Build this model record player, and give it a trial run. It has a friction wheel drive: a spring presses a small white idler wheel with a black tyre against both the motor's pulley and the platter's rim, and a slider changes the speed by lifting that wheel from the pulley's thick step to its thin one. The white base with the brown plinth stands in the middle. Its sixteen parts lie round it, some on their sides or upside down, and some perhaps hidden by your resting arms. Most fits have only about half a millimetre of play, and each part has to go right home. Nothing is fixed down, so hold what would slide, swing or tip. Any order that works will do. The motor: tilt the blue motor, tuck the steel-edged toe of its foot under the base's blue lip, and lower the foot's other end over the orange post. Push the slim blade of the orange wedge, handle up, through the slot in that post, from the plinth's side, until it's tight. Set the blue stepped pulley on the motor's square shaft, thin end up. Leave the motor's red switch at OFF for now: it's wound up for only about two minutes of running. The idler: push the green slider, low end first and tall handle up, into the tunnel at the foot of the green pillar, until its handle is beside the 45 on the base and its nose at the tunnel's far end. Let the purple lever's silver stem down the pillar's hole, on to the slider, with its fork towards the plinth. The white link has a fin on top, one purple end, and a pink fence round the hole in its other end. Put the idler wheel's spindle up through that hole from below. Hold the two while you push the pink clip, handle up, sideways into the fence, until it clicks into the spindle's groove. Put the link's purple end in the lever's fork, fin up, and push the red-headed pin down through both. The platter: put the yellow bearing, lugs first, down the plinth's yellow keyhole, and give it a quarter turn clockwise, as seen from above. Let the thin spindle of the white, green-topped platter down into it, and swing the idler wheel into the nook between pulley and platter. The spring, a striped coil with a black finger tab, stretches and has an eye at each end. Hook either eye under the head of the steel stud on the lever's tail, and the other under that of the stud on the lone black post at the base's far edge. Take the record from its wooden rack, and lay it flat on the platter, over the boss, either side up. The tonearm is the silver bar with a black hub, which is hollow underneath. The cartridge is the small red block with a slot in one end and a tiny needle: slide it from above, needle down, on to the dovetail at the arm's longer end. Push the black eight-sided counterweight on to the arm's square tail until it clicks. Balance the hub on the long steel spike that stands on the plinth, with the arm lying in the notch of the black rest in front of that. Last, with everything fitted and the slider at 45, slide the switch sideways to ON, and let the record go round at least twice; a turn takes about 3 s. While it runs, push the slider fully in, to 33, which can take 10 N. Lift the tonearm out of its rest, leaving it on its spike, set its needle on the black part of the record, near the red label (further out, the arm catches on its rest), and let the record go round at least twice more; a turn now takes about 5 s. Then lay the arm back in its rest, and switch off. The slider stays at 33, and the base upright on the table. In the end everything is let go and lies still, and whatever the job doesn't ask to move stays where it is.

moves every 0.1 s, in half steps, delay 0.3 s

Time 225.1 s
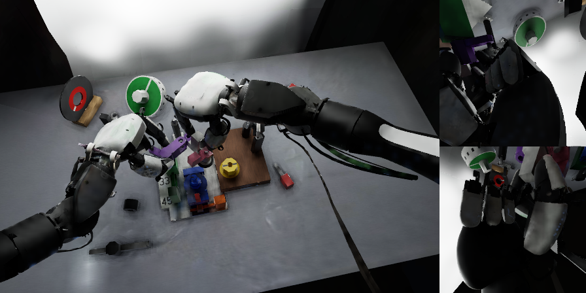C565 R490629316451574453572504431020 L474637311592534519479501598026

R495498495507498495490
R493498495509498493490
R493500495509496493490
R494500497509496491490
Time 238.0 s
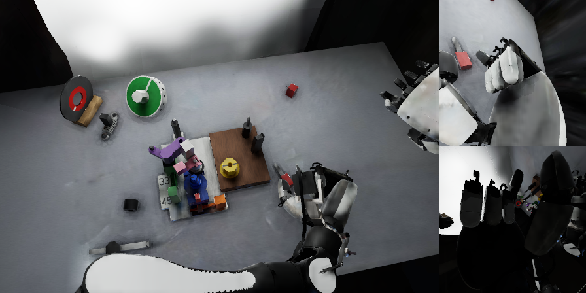C565 R582605314478596515564526427033 L542649303460582542584514553031

L489518504
L493516503
L496516499
L498518498
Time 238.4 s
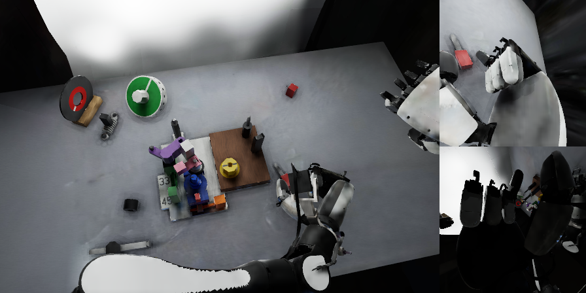C565 R582605314478596515564526427034 L542652302463583541585513550031

L498516498
L503510496
L502504498
L502500498498502500470
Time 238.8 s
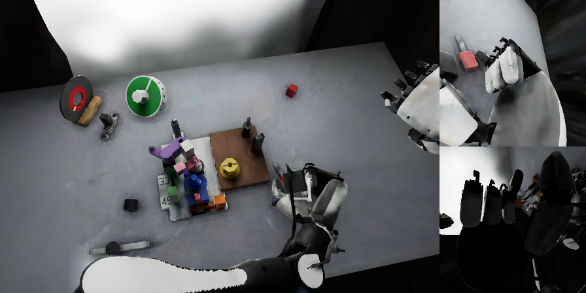C565 R582605314478596515564526427034 L541654303462583541585513551031

L500500500498502500470
L500500500500500500482
L500502500500500500487
L502500500500500500487
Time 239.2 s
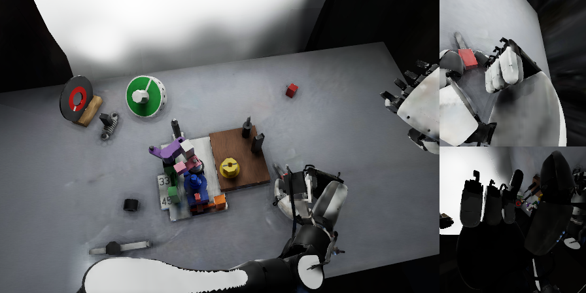C565 R582605314478596515564526427034 L541655303462583541585514550019

L500500500500500500487
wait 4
L500474500
L500448502
L502416502495500493490
L499388508492498489490
L492372513486494484490
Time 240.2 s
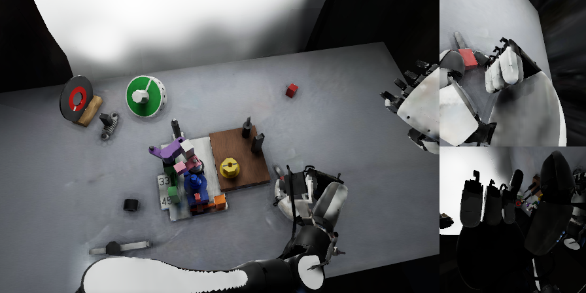C565 R582605314478596515564526427034 L541655302462583540585515550017

L485370516483494481490
L477374521481494479490
L470378522477492476490
L462390525477490478490
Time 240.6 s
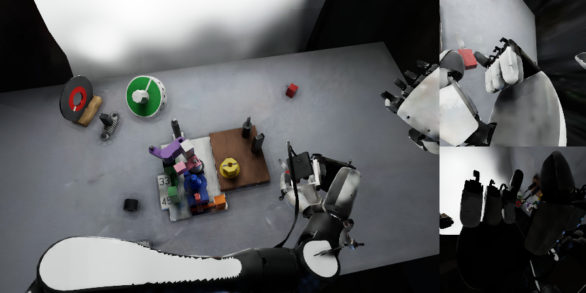C565 R582605314478596515564526427034 L540638301467591527585516550017

L455396528479490479490
L447410530477490478490
L438420533475490478490
L429430538477488478490
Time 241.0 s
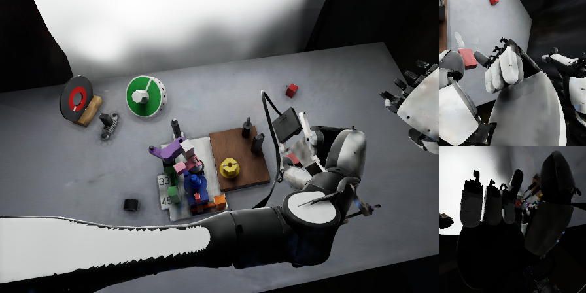C565 R582605314478596515564526427034 L537621302478597509584514552017

L428436538477486476490
L417448540475484478490
L415456540473484478490
L411468541473484480490
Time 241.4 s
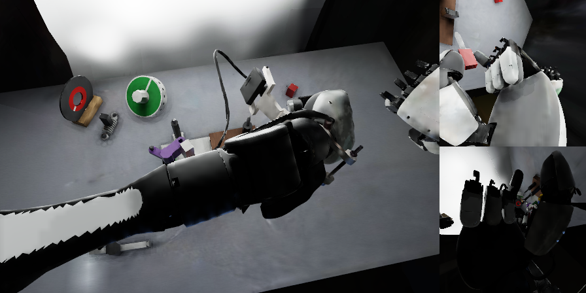C565 R582605314478596515564526427034 L529608303492599487585513551017

L407476540475484480490
L433488530484486487490
L431496528483488489490
L428500523478492486490
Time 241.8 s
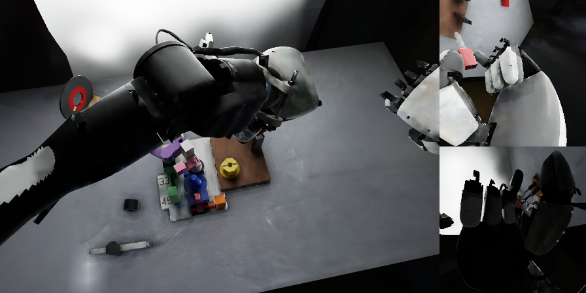C565 R582605314478596515564526427034 L514600308510593465584511553017

L440500521481490489490
L433510528483488489490
L430518524478490485490
L432522520479490489490
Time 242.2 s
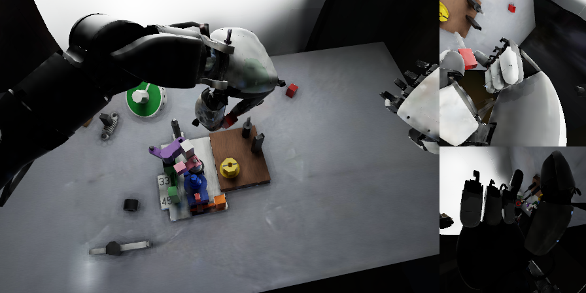C565 R582605314478596515564526427034 L505599311519587454583511555017

L430540522481490493490
L439548517479492489490
L441552515479492491490
L462536510486494496490
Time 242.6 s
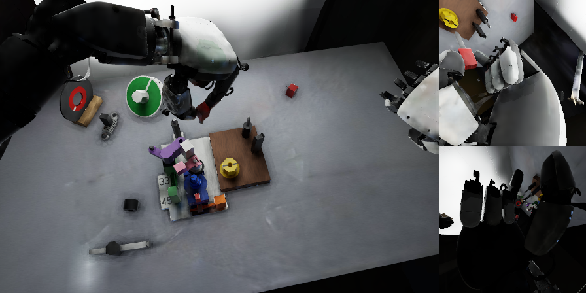C565 R582605314478596515564526427034 L493601316530578445581510558017

L479532507490496498490
L491534503492500497490
L496534501492500497490
L492534501494498499490
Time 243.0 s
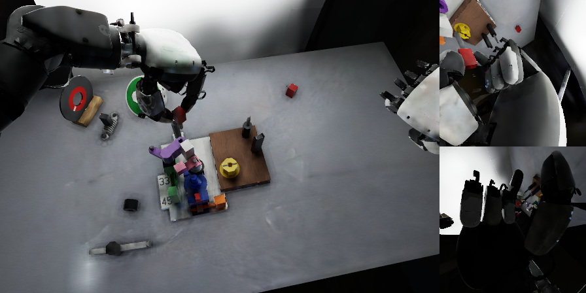C565 R582605314478596515564526427034 L482609318537569438578512561017

L492526501
L494520501496500497490
L496518499
L496518499496500499490
